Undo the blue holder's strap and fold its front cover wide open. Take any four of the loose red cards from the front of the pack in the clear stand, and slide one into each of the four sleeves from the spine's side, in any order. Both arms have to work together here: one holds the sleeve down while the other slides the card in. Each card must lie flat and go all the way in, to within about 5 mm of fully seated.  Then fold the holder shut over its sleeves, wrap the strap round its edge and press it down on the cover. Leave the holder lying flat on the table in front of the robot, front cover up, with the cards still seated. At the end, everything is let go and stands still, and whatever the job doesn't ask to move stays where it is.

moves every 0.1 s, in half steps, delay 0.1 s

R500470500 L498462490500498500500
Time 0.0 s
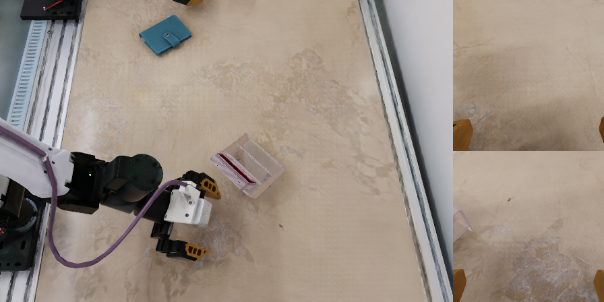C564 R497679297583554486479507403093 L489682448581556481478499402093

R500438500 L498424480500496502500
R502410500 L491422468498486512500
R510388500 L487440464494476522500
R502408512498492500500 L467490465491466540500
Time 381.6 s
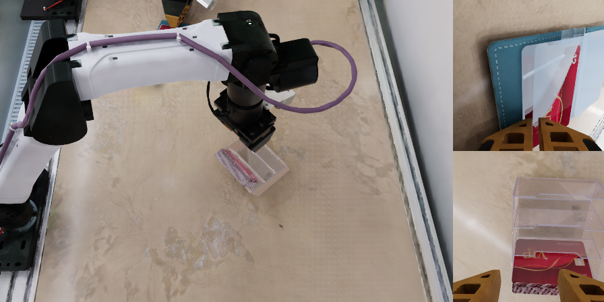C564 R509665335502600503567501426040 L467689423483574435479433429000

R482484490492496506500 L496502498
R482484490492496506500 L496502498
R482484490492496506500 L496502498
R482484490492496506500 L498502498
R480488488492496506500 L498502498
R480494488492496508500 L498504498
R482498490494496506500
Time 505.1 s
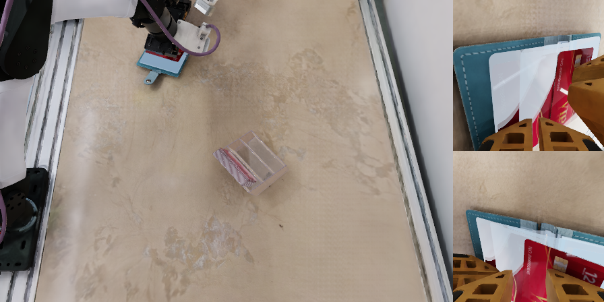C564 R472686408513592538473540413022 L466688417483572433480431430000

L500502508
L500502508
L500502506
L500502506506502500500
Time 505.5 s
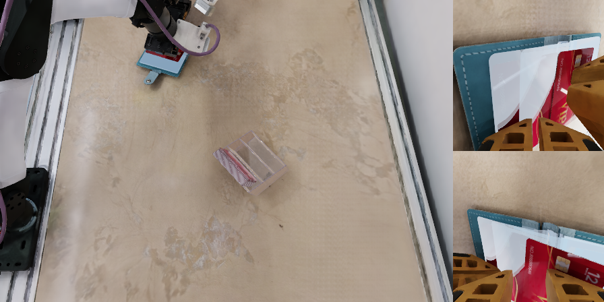C564 R471686408513591538473541413022 L466688417483572433480431430000

L500502508
R496500490494500504500 L500502508
R492496480488500508500 L500502508
R487496472484500510500 L500502506
R485496466482500512500 L500502506
R487496468484502512500 L500502508
R487496466484502512500 L500502508
R487498466482502512500 L500502508
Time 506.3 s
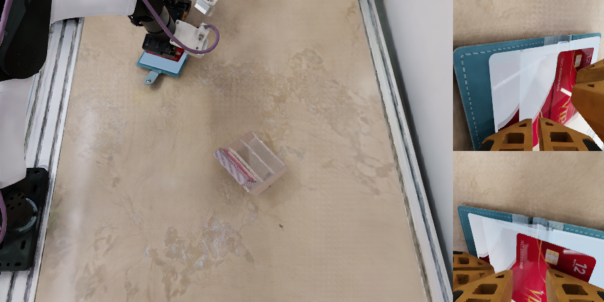C564 R470686407511593535472537411022 L466688417483572433480431430000

R487498464482502512500 L500502508
R489500466484502510500 L500502508
R491504470486502510500 L500502506506502500500
R492508474490502508500 L500502506
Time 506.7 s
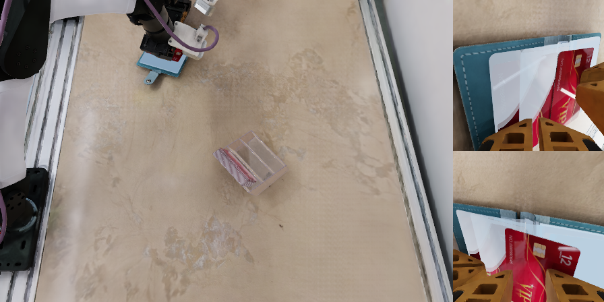C564 R469686405509594532471533410022 L466688417483572433480431430000

R492512474490502506500 L500502508
R492512476490502506500 L500502508
R494512476490502506500 L500502508
R494512476490502506500 L500502506
R492512476490502506500 L500502508
R494512476490502506500 L500502508
R494512474490502506500 L500502508
R494512476490502506500 L500502506
R492512476490502506500 L500502506
R494512476490502506500 L500502508
R494512476490502506500 L500502508
R492512476490502506500 L500502508
R494512476490502506500 L500502506506502500500
R494512476490502506500 L500502508
R494512476490502506500 L500502508
R494512474490502506500 L500502508
R494512474490502506500 L500502506
R492512476490500506500 L500502506
R492512476490500506500 L500502508
R494510476490502506500 L500502508
R494512476490502506500 L500502508
R492512476490502506500 L500502508
R492510476490500506500 L500502508
R494512476490500506500 L500502506
R492512476490500506500 L500502506
R492512476490500506500 L500502508
R491510472488500508500 L500502508
R487508470486500510500 L500502508
R485508464484500512500 L500502506
R481508460482500512500 L500502508
R481508460482500512500 L500502508
R479510456480500514500 L500502508
R477512452478500514500 L500502506506502500500
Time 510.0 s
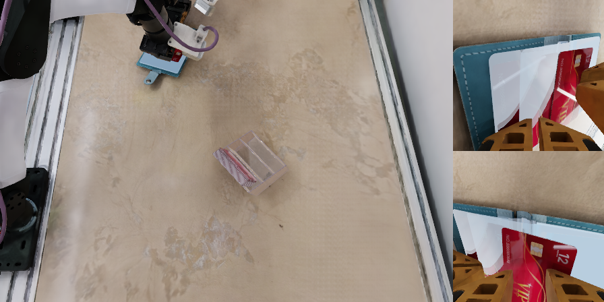C564 R469686404508595531471532410022 L466688417483572433480431430000

R479512454480500514500 L500502506506502500500
R481514456482500514500 L500502508506502500500
R481514458482500512500 L500502508506502500500
R481512458482500512500 L500502508506502500500
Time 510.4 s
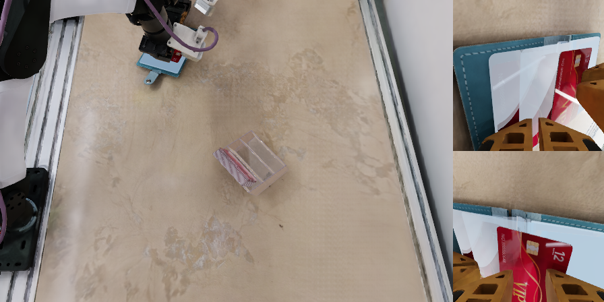C564 R468686403507595530470530409022 L466688417483572433480431430000

R481512460482500512500 L500502508506502500500
R483512460482500512500 L500502508506502500500
R483512460482500512500 L500502508506502500500
R483512460484500512500 L500502506506502500500
R483512460484500512500 L500502506506502500500
R483512460484500512500 L500502508506502500500
R485504470486500510500 L500502508506502500500
R486498476488500508500 L500502508506502500500
R486492478488500508500 L500502508506502500500
R490486480488500508500 L500502508506502500500
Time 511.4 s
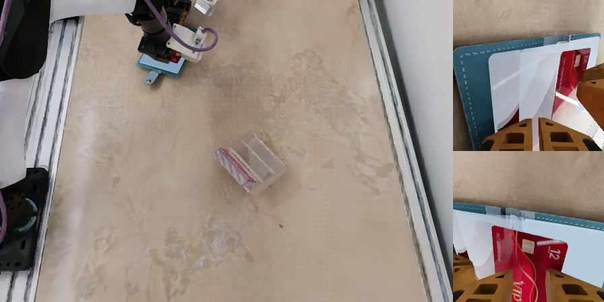C564 R467687403506596528470529409022 L466688417483572433480431430000

R490486476488500508500 L500502508506502500500
R492488476488500508500 L500502506506502500500
R498488484492500506500 L500502506506502500500
R506484494 L500502508506502500500
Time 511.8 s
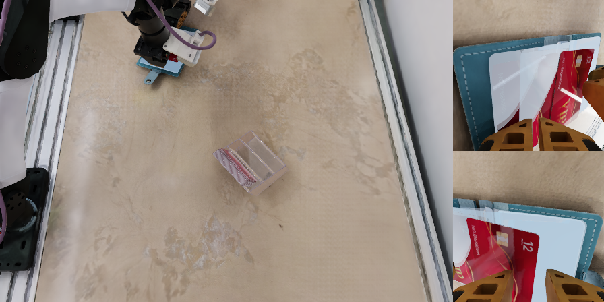C564 R465687398502598521469521407022 L466688417483572433480431430000

R510482504 L500502508506502500500
R512482510 L500502508506502500500
R512482512 L500502506506502500500
R512482512 L500502508506502500500
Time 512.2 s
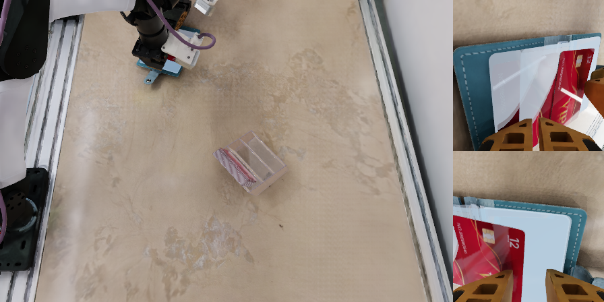C564 R464687397500598519468518407022 L466688417483572433480431430000

R514482512 L500502508506502500500
R514482512 L500502508506502500500
R512486510 L500502508506502500500
R508490506 L500502508506502500500
R508492506 L500502508506502500500
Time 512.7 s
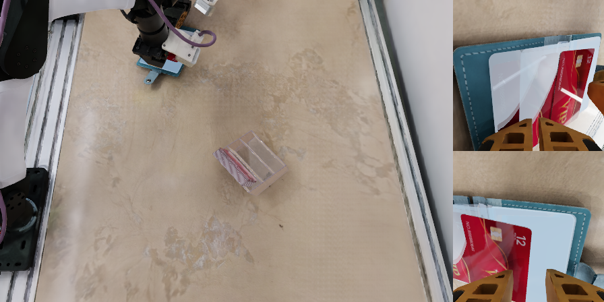C564 R464686398501598520469519407022 L466688417483572433480431430000

R510492506 L500502506506502500500
R508492506 L500502506506502500500
R510492506 L500502506506502500500
R510492506 L500502508506502500500
R508492506 L500502508506502500500
R510492506 L500502508506502500500
R510492506 L500502508506502500500
R510492506 L500502508506502500500
R510492506 L500502506506502500500
R510492506 L500502506506502500500
R508492506 L500502508506502500500
R506496504 L500502508506502500500
R504498502 L500502508506502500500
L500502506506502500500
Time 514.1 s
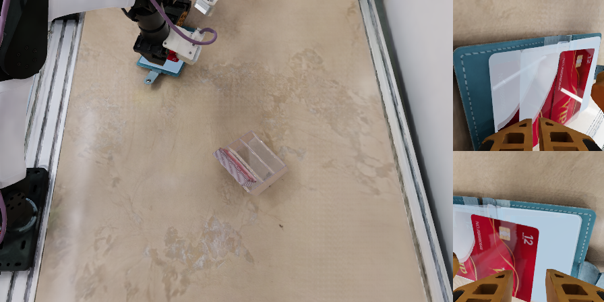C564 R465685399501598521469520407022 L466688417483572433480431430000

L500502508506502500500
L500502508506502500500
L500502508506502500500
L500502506506502500500
L500502506506502500500
R500504500 L500502508506502500500
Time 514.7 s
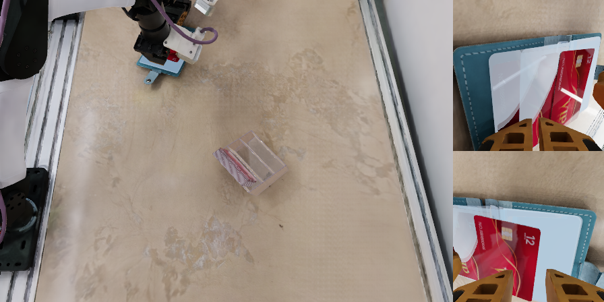C564 R465684399502598521469521407022 L466688417483572433480431430000

R498504500 L500502508506502500500
L500502508506502500500
L500502508506502500500
L500502508506502500500
R498506500500500500505 L500502506506502500500
R496510500502500500505 L500502506506502500500
R498514504502500498507 L500502508506502500500
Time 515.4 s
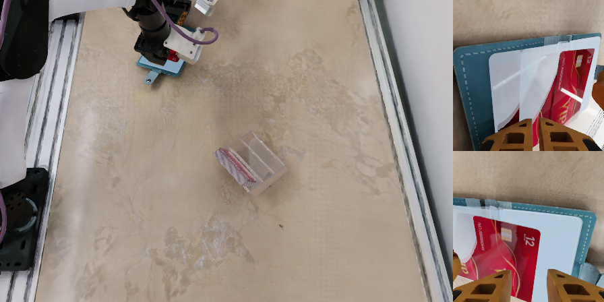C564 R465685399501598521469520407025 L466688417483572433480431430000

R498518506504500498500 L500502508506502500500
R498520506504500498500 L500502508506502500500
R498522506504500496500 L500502508506502500500
R498518506 L500502508506502500500
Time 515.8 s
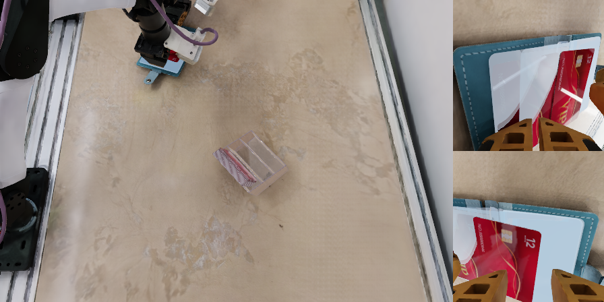C564 R466685399502598522469521407030 L466688417483572433480431430000

R496516506 L500502508506502500500
R498512504 L500502506506502500500
R496514502 L500502506506502500500
R496514502 L500502506506502500500
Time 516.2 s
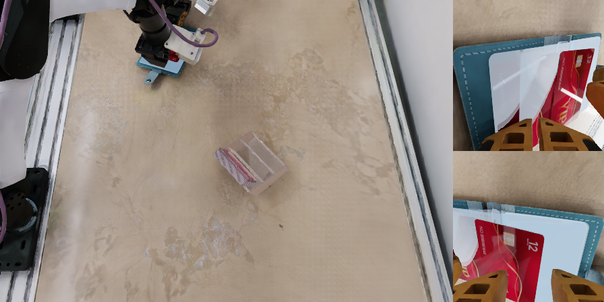C564 R466686399503597523469522408030 L466688417483572433480431430000

R496514502 L500502508506502500500
R496514500 L500502508506502500500
R496514500 L500502508506502500500
R496514502 L500502508506502500500
R494514502 L500502508506502500500
R494514500 L500502508506502500500
R496514500 L500502508506502500500
R496514500 L500502506506502500500
R496514500 L500502506506502500500
R496512502 L500502506506502500500
R496514500 L500502508506502500500
R496510500 L500502508506502500500
R498510500 L500502508506502500500
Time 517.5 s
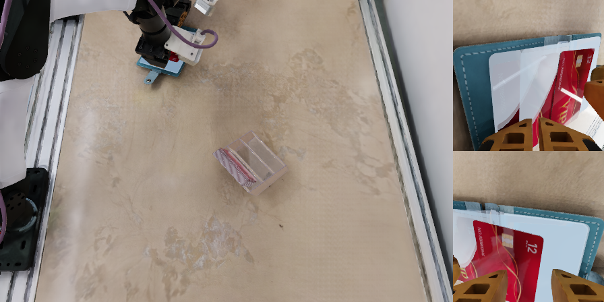C564 R466686399503597523469522408030 L466688417483572433480431430000

R498508502 L500502508506502500500
R498506502 L500502508506502500500
R498508502 L500502508506502500500
R498508500 L500502508506502500500
R498508500 L500502508506502500500
R498508500 L500502506506502500500
R498508500 L500502506506502500500
R498510504502500498500 L500502508506502500500
R500508508504500498500 L500502508506502500500
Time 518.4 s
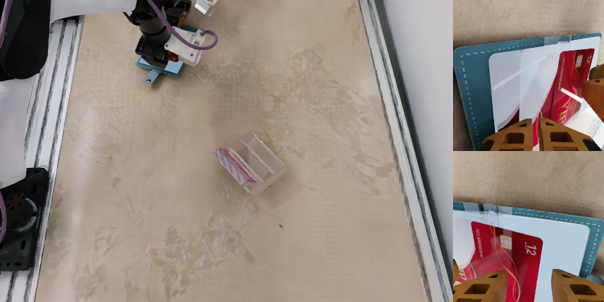C564 R466687399503597523469523408030 L466688417483572433480431430000

R504506514506500496500 L500502508506502500500
R504506518508498494500 L500502506506502500500
R504506522510498494500 L500502508506502500500
R504504524510498492500 L500502508
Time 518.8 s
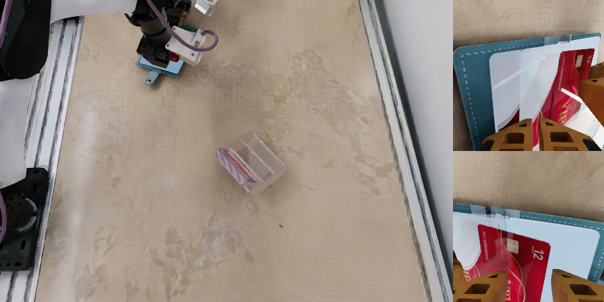C564 R467687401505597525470526408030 L466688417483572433480431430000

R502504526510498492500 L500502508506502500500
R501504530512498492500 L500502506506502500500
R501502530512498492500 L500502506506502500500
R501502534514496490500 L500502508506502500500
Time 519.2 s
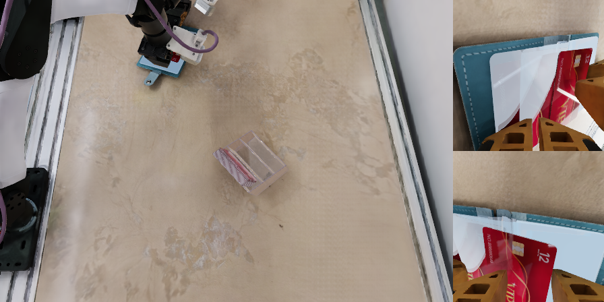C564 R467688402506596527470527409030 L466688417483572433481431430000

R501500540516496490500 L500504508506502500500
R501500538516496490500 L500504508508502500500
R501500540516496490500 L500504508508502500500
R499500540516496490500 L500504510508502500500
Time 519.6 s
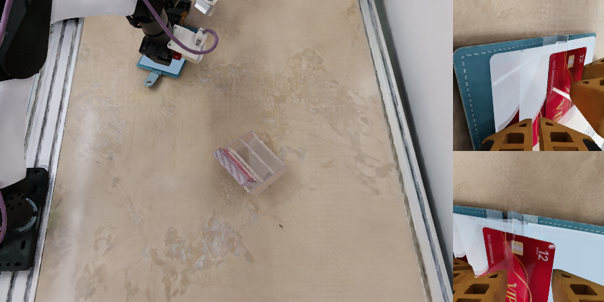C564 R468688403508595530471531410030 L466688417483572433481430431000

R497500536514496492500 L502504510508502500500
R495500530510496494500 L500504510506502500500
R494502522508496496500 L500504508506502500500
R492502518506498496500 L500502508506502498500
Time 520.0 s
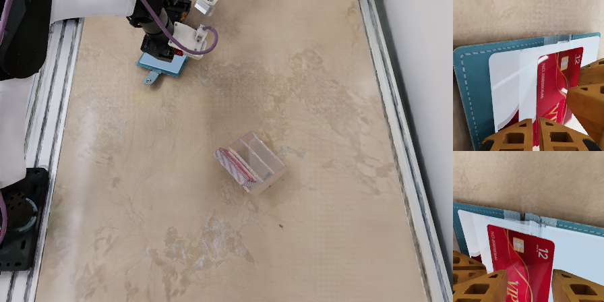C564 R469687406510593534472536411030 L466688417483572433481431430000

R492502518506498496500 L500502506506502498500
R492502516504498498500 L500502508506502500500
R492502514 L500502508506502500500
R492502514 L500502508506502498500
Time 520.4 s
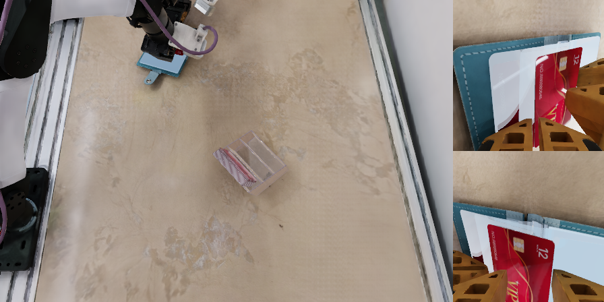C564 R469687407511593535473536411030 L466688417483572433481431430000

R492502514 L500502506506502498500
R492502514 L500502508506502498500
R492502514 L500502508506502500500
R492502514 L500502508506502500500
R492502514 L500502508506502500500
R492502512 L500502506506502498500
R492502512 L500502506506502498500
R494502508 L500502508506502500500
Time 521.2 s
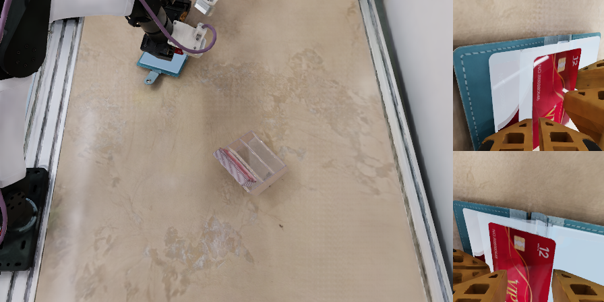C564 R469687407512593535474537411030 L466688417483572433481431430000

R494502506 L500502508506502500500
R494502504 L500502508506502498500
R496502504 L500502508506502498500
R496502502 L500502508506502500500
R496502504504500502495 L500502508506502498500
R496500506504498502495 L500502506506502498500
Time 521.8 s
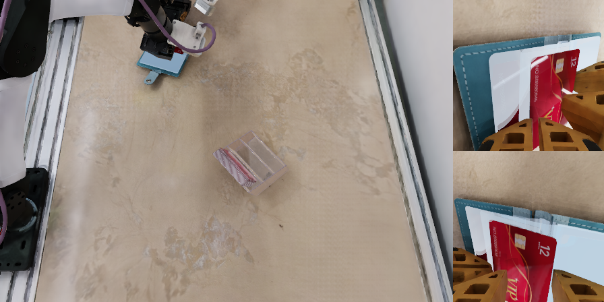C564 R469687408512593535474537411030 L466688417483572433481431430000

R498500506504500500491 L500502506506502500500
R498498506504500500493 L500502508506502500500
R500496508504500500493 L500502508506502498500
R500494510 L500502508506502498500
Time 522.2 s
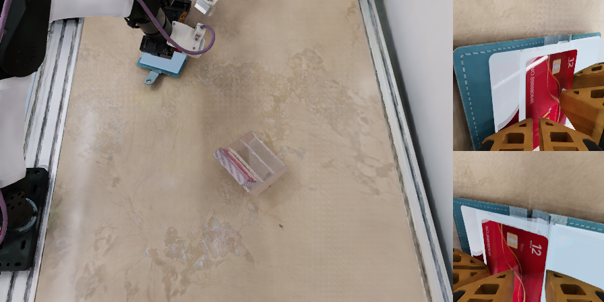C564 R468688408512593535475537411019 L466688417483572433481431430000

R502492510 L500502508506502500500
R502492510 L500502508506502500500
R502492510 L500502508506502498500
R502492510 L500502508506502498500
R502492510 L500502508506502498500
R502492510 L500502506506502500500
R502492508 L500502506506502500500
R504492508 L500502508506502498500
R504492508 L500502508506502498500
R504492508 L500502508506502498500
R504492508 L500502508506502500500
R504492508 L500502508506502500500
R504492508 L500502508506502498500
R504492508 L500502506506502498500
R504492508 L500502506506502500500
R504492508 L500502508506502500500
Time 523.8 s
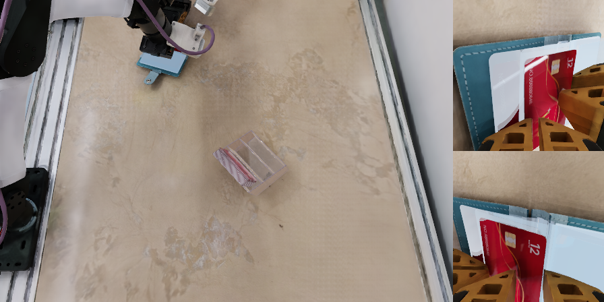C564 R468688408512593535474537411017 L466688417483572433481431430000

R504492508 L500502508506502500500
R498488498504498500500 L500502508506502498500
R494484486502496502500 L500502508506502500500
R492470480 L500502508506502500500
R490456474 L500502508506502500500
R491442466508498500500 L500502506506502498500
R493430458514498496500 L500502506506502498500
R489430438528504493505 L500502508506502500500
R489444420536508491505 L500502508506502500500
R492464410540512491507 L500502508506502498500
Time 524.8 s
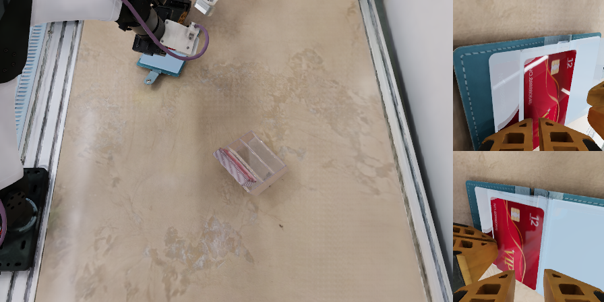C564 R465683404512589544475546415020 L466688417483572433481431430000

R499470424540512489500 L500502508506502500500
R503468450538510489500 L500502508506502500500
R507472468532506489500 L500502508506502498500
R508478474526506488500 L500502506506502498500
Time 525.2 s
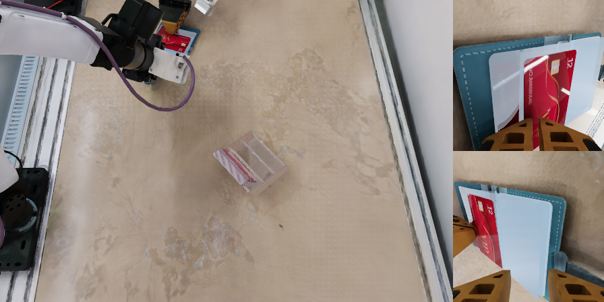C564 R462683393516581557472559424025 L466688417483572433481431430000

R508482476518506490500 L500502506506502500500
R506488476512506494500 L500502508506502500500
R508490480508504494500 L500502508506502498500
R506494478506504496500 L500502508506502500500
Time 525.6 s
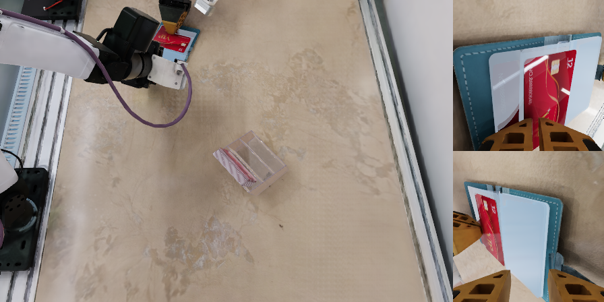C564 R462683393519575564474566430025 L466688417483572433481431430000

R504504474502504498500 L500502508506502500500
R503512472 L500502508506502498500
R503512472 L500502508506502500500
R503514470498506500500 L500502506506502500500
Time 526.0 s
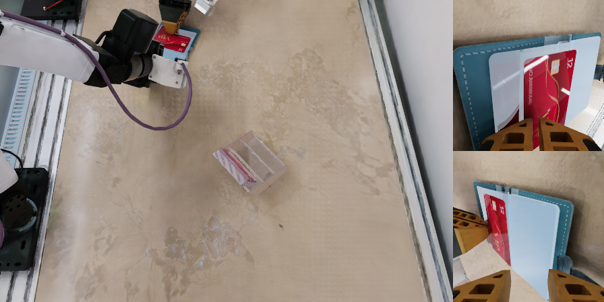C564 R462682394520572567476569432025 L466688417483572433481431430000

R501514468496506502500 L500502506506502498500
R501514466494506502500 L500502508506502498500
R503510468492506500500 L500502508506502500500
R503510468492506500500 L500502508506502500500
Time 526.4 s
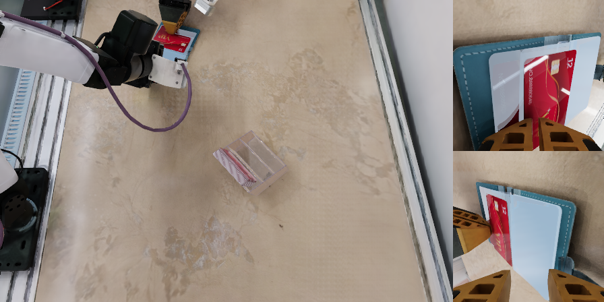C564 R462682394520571567476570433025 L466688417483572433481431430000

R503510468492506500500 L500502508506502500500
R503510468492506500500 L500502508506502498500
R503510468492506500500 L500502508506502498500
R503508470494506502500 L500502506506502500500
R504500478496504500500 L500502508506502500500
R502500484 L500502508506502498500
R500500486 L500502508506502498500
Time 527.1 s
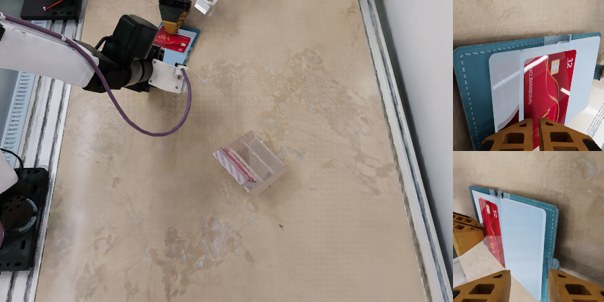C564 R463683391521572566474569433025 L466688417483572433481431430000

R500498488 L500502508506502500500
R500498488 L500502508506502500500
R498498488 L500502508506502498500
R498498488 L500502506506502498500
R500498488 L500502506506502500500
R498500488 L500502508506502500500
R498500488 L500502508506502498500
R500498488 L500502508506502498500
R500500488 L500502508506502500500
R498500488 L500502508506502500500
R498498488 L500502508506502498500
R500498488 L500502506506502498500
R498500488 L500502506506502500500
R498500488 L500502508506502500500
R500498488 L500502508506502498500
R498498488 L500502508506502498500
R498498488 L500502508506502498500
R500500488 L500492504506502500500
R498498488 L500482502
R498500488 L502474504
R498500488 L502464506
R498498488 L502454506
R500500488 L502446506504502498500
R500498488 L500446488
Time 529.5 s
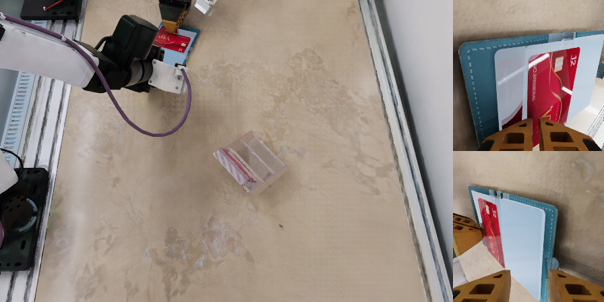C564 R463684391521572566474569432025 L465688418482574435481433428000

R500498488 L499448470496500494500
R500498488 L495448454494498492500
R498498490 L493452450494498494500
R498496490 L497458460492496494500
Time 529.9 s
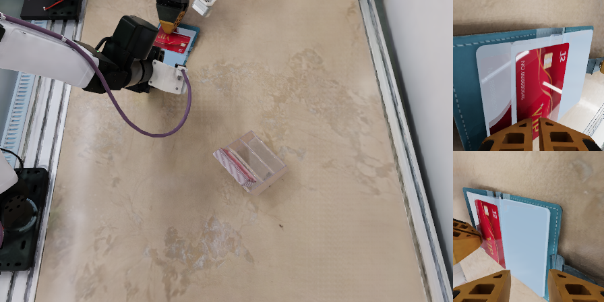C564 R463684391521572566474569432025 L464686415481575437481434427000

R498496490 L503464464492496494500
R498496490 L505468468492496492500
R498496490 L505466470490498492500
R498496490 L506468474490498492500
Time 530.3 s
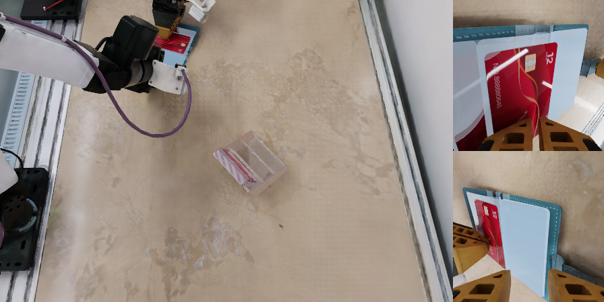C564 R463684391521572566474569432025 L462687411480576438482435426000

R500498492 L508472478490498492500
R502498494 L506476478490498494500
R502502494 L504476480490498494500
R502502496 L504476480490500494500
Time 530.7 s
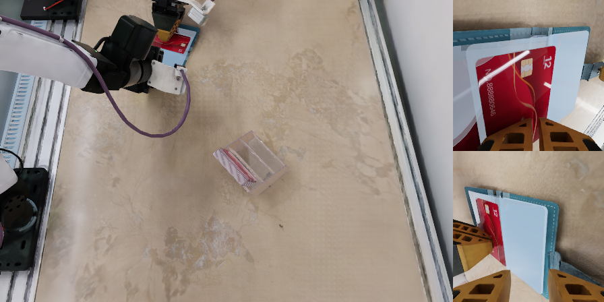C564 R462683390521573566474569432025 L462688410481576438482435426000

R502502496 L504474482490500494500
L504472486492502494500
L506470488494502492500
L506470488494502492500
L506470488494502492500
L506470488494502492500
L506470488494502492500
L506470488494502492500
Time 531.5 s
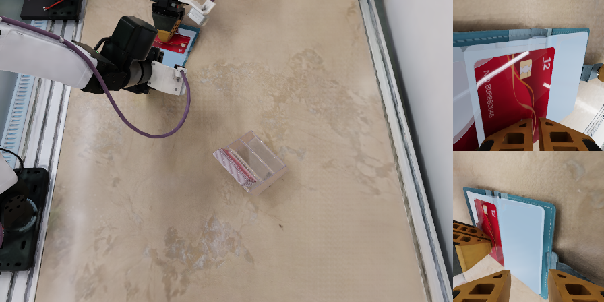C564 R462683390521573565474568432025 L462688410481576437483435426000

L506470488494502492500
L506472488494500494500
L506476492494500494500
L504484494
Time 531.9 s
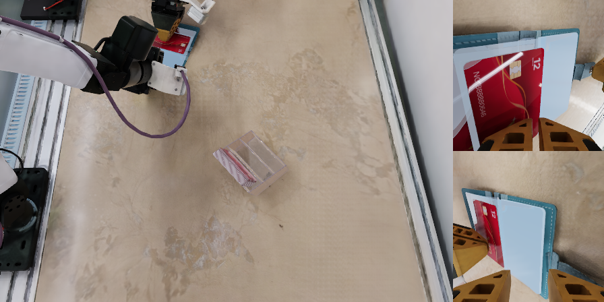C564 R463683390521573565474568432025 L462686409482576437480435427000

L502488494
L502488494
L502488494
L502488494
L502488494
L502488494
L502490494
L502492496
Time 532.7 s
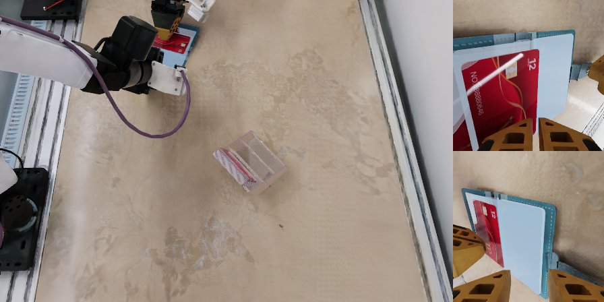C564 R463683390521573565474568432025 L463685409483576437479435427000

L500494496
L500494496
L500494496
L500494496
L500494496
L500494496
L502496498
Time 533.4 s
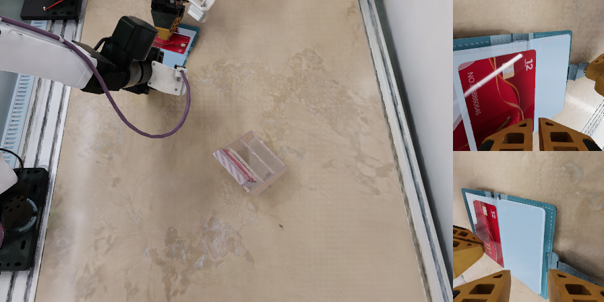C564 R463683390521573565474568432025 L463685409483575436479434428000

L502496498
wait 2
L500508494
L498516488500498502500
L498518488
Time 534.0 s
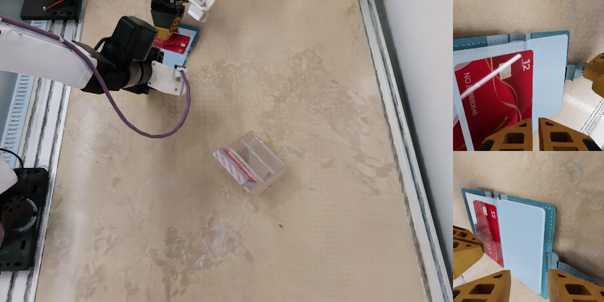C564 R463683390521573565474568432025 L463684408483575436480434428000

L496524490
L494530492
L492528496
L494530496
